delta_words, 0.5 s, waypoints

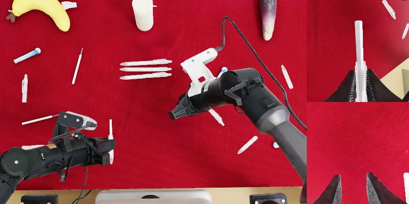R 77 741 34, -36 93 -11, 80 36 48, 26. L -111 702 -65, 68 72 14, 74 -66 -15, 10. Camera 853, -1 100 5, 100 1 0

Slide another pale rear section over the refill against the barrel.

R right 82 down 64 near 16 tipaway 7 ccw 11 tipright 20 open 1 L left 1 near 3 tipaway 1 cw 1 tipleft 1 close 10
